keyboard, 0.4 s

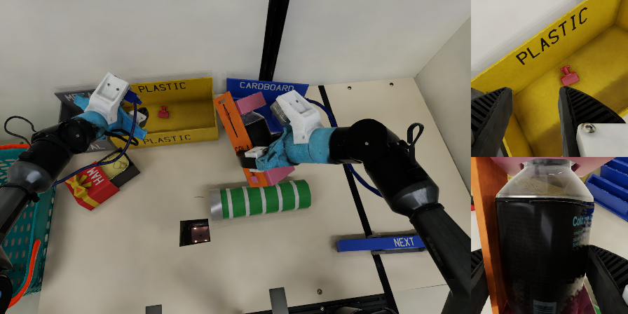R 58 524 260, -59 73 33, 74 34 58, 75. L -245 582 400, 16 66 73, 87 26 -43, 40. Camera 706, 2 91 42, 100 -2 0

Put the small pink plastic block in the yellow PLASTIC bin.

R> a1 r1 s5 i7 q5 l3 x40 L> a3 r41 s6 i12 e11 j21 z18
